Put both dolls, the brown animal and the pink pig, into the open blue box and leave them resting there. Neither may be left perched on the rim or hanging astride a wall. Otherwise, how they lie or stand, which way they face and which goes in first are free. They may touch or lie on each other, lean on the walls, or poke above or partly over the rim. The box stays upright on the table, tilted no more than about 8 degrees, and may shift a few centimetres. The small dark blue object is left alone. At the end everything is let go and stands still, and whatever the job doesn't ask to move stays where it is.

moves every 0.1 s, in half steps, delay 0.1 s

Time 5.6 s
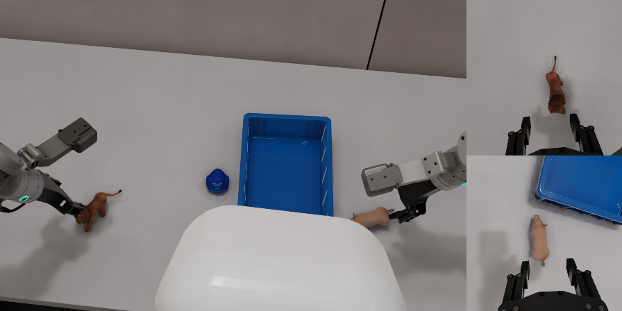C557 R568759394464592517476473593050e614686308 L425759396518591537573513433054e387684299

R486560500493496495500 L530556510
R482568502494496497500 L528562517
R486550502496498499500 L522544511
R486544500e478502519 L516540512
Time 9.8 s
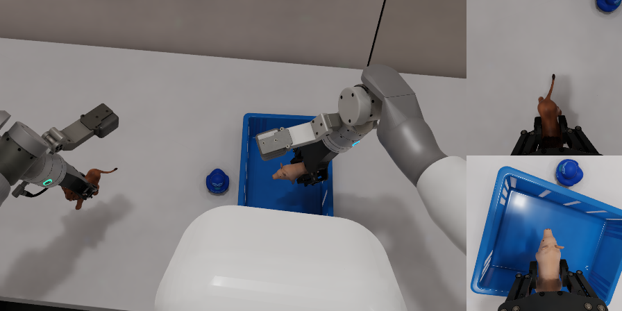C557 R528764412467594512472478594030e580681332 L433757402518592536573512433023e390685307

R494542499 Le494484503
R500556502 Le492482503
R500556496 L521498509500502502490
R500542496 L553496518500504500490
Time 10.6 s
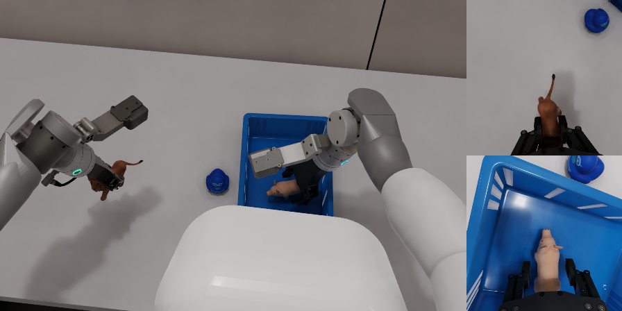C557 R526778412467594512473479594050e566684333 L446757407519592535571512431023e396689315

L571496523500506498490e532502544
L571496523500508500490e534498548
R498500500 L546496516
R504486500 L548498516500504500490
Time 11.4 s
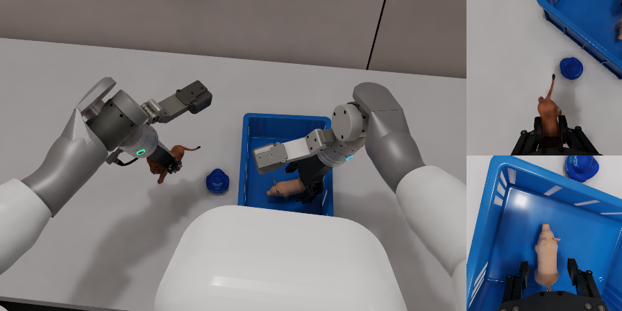C557 R528773411467594512473479594053e574684332 L472756415522592534566511426023e411693330

R511452495 L553500524500506502490
R514442498e553468502 L571498523500506500490
R508460499e534472502 L548498514
R518464496 L544500517500504500490
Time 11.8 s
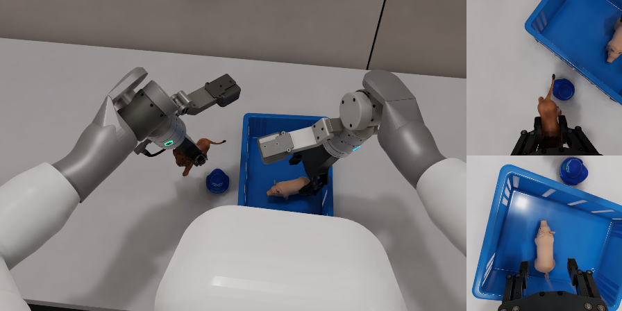C557 R529764410466593511473479594053e582680332 L483756419524591533563511423023e419692337

R519454490 L555504521500506502490e541478535
R521444489 L571502523500508500490e549476540
R513460492 L541498521
R517464488500500502508 L541500519502504502490
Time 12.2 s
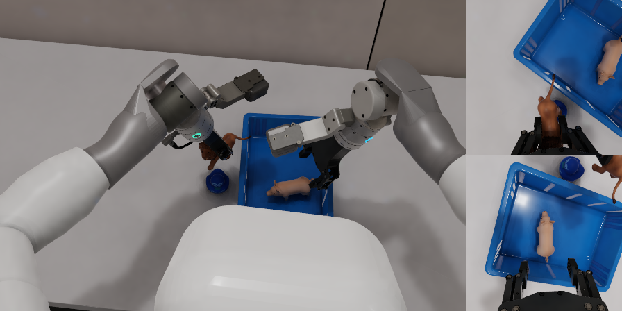C557 R533755409467594512473479594053e590676331 L495756422525592532560511421023e428690342

R525458477500500500508 L553502524502504502490
R535450477502500500506e556464483 L571502523500506500490
R522464483e537466489 L545500519
R532466482502500498507 L541504519502504502490
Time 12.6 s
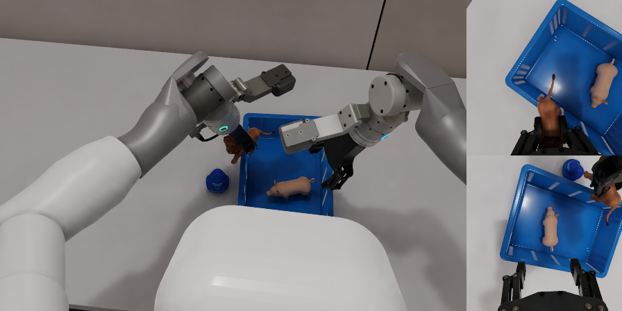C557 R537747404466593512473479594061e598672328 L506757426526592531558511419023e439688347

R537456473500500500507 L549510524502506502490e555470521
R539452473 L557510523e565468522
R535452475500502500505 L537528526502504504490
R535452472500500500505e541458475 L531548522
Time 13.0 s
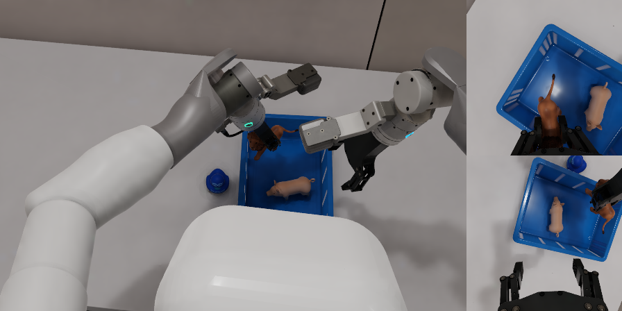C557 R544739399467594512473479594068e607667324 L517760429527591530554511417023e450685350

R524468483e528460484 L514536514
R514488496 L501538510
L493556511
L493556505
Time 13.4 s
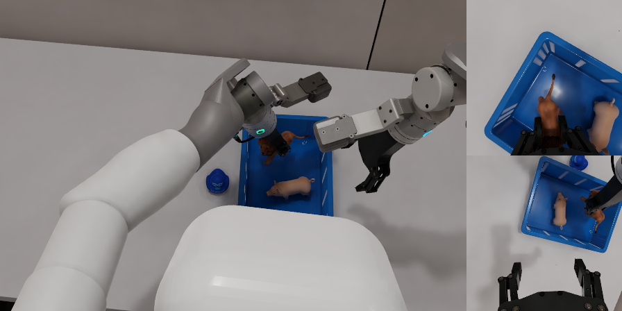C557 R548734396467594512473479594071e611661321 L522769431528591530554511416023e460685349

L491542505
Re500478502 L491518509502498502532
Re500474504 L491504509502498502532
R506500501 L491496511502500500526
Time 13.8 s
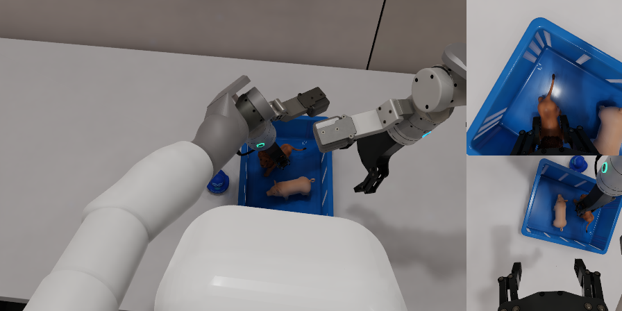C557 R548734396466593512473479594071e611660321 L522777430527592529554511416037e466687347

L493496511504500500508
L487474506
L482454498
L481436492
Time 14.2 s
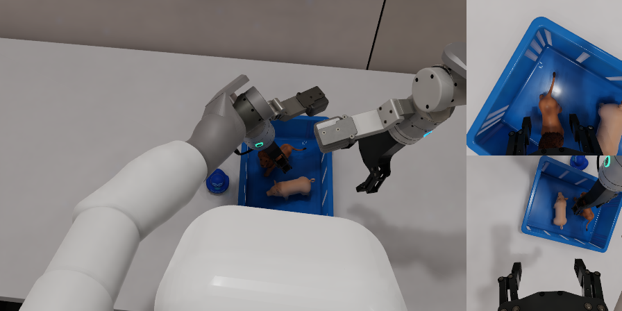C557 R548734396467594512473479594071e611658321 L520775430527592530554512416053e462687348

Re499478504 L486428488
Re497476504 L489446495
R504498501 L494448501502500500508
L494446501500500500508
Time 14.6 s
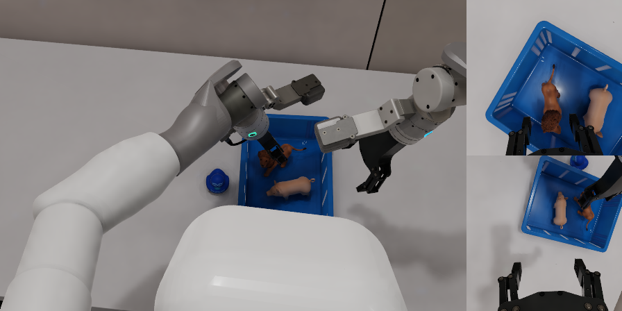C557 R548734396467594512473478594071e611656321 L518764427527592530554511416055e450686349

L497444504502500500505
L494458503
L497466504502500500512
L497472506502500500512e487476510
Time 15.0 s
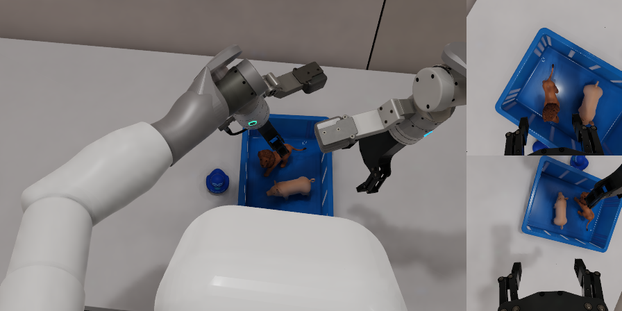C557 R548734396467594512473479594071e611655322 L517755427527592530553511416062e447683350

Re497484504 L497476504502500500508e489474509
Re497482504 L491480507
L495482505
L497482504
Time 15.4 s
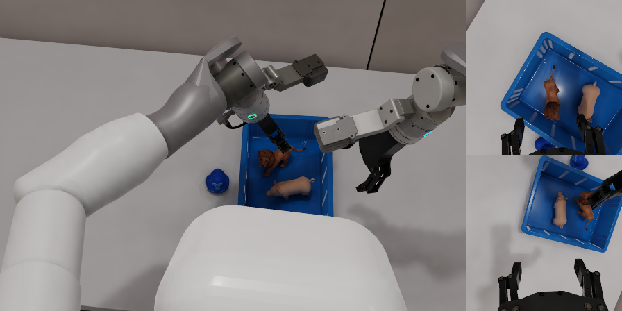C557 R548734396467594512473479594071e611654322 L517751427527592530553512416072e446680351

L497482504
L495484505
L496490502
L496496502e495486505
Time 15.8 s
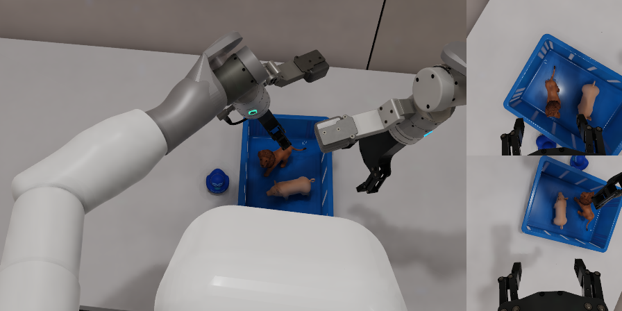C557 R548734396467594512473479594071e611653322 L517748427527592530553512416072e445679352

L496498502e495486505
L491498507
L493498505
L498498502
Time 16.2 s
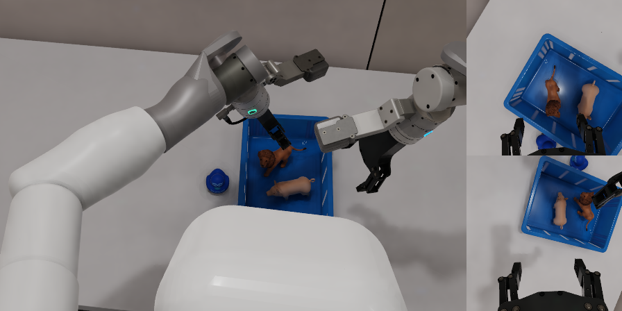C557 R548734396467594512473479594071e611653322 L517748427527592530553512416072e445678352

hold
hold
hold
hold
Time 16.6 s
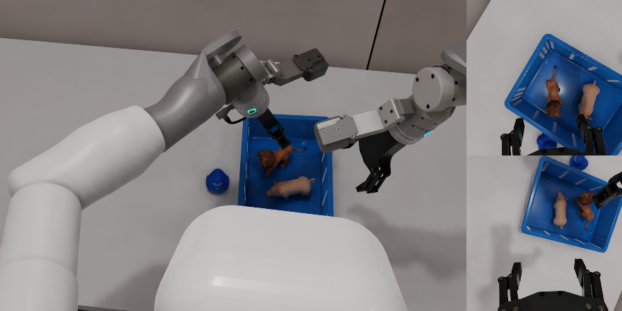C557 R548734396467594512473479594071e611653322 L517748427527591530553512416072e445677352

hold
hold
hold
hold
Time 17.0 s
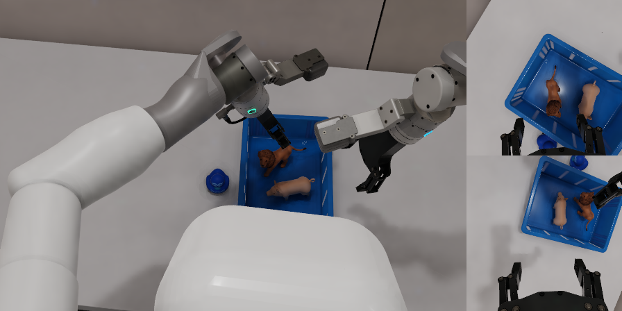C557 R548734396467594512473479594071e611653322 L517748427527591530553512416072e445677352

hold
hold
hold
hold
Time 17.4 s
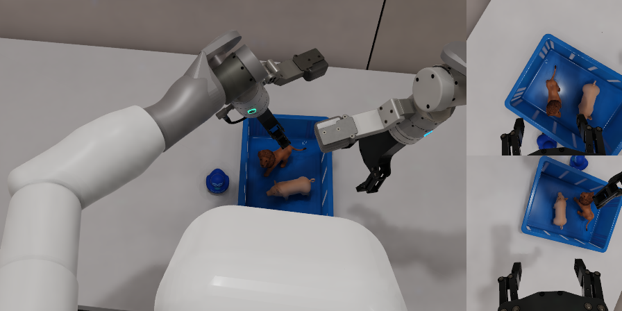C557 R548734396467594512473479594071e611653322 L517748427527591530553512416072e445677352

hold
hold
hold
hold
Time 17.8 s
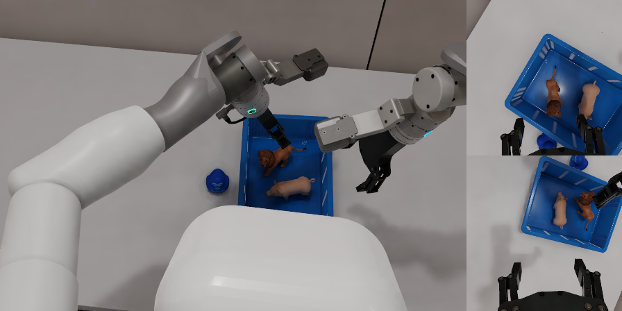C557 R548734396467594512473479594071e611653322 L517748427527591530553512416072e445677352

done
